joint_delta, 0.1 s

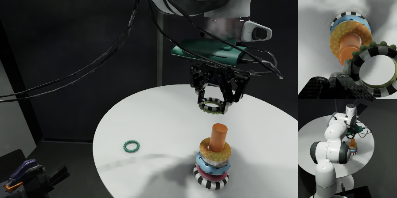R joints -15 23 -14 -95 6 117 -31, 591 -302 251, 0 1 -100, -2 100 1, 62. Camera 193 -489 500, 60 64 -48, 72 -69 -3

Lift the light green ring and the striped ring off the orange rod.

R526457500425486535528480
